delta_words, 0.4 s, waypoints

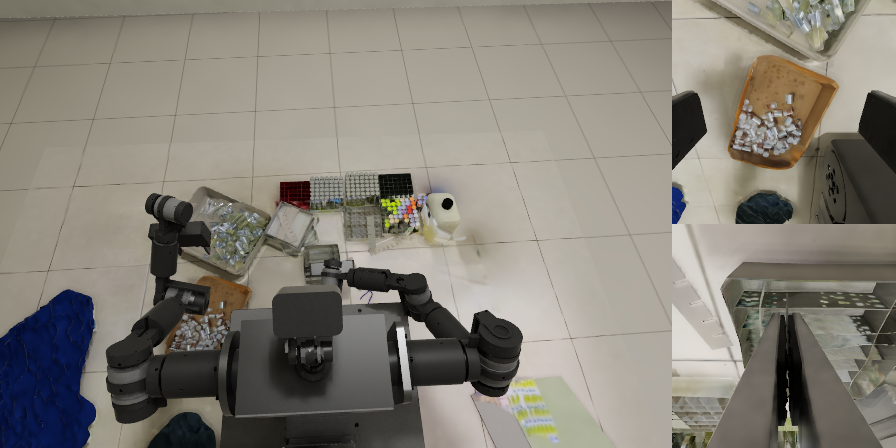R -13 1399 514, -2 96 27, -100 0 -9, 0. L -465 1157 497, 1 100 0, 100 -1 5, 86. Camera 1480, 0 89 46, 100 0 0

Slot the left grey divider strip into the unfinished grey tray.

R down 25 near 1 tipaway 0 close 1 L right 0 tipaway 0
